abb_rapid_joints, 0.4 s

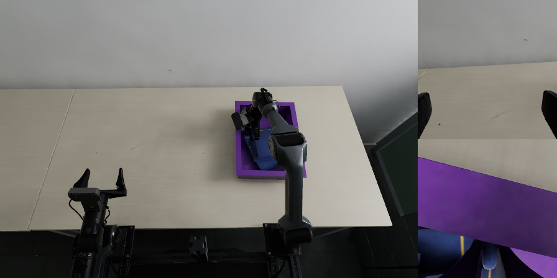R joints 7 141 -109 8 68 -97, 458 -214 24, -4 11 -99, 98 20 -2, 12. L joints 0 0 1 7 9 -4, 186 310 223, 99 4 -10, 3 -100 -6, 100. Camera -102 -39 968, 49 0 -87, 0 -100 -1
T_ROB_R: MoveAbsJ [6.7,140.9,-108.9,7.6,67.7,-96.6], vmax, fine, tool0;
T_ROB_R: g_MoveTo 11.6;
T_ROB_L: MoveAbsJ [0.3,0.2,1.3,7.0,9.0,-4.1], vmax, fine, tool0;
T_ROB_L: g_MoveTo 99.8;

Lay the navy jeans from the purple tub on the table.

T_ROB_R: MoveAbsJ [5.4,135.9,-107.2,10.6,67.6,-100.3], vmax, fine, tool0;
T_ROB_R: g_MoveTo 0.0;
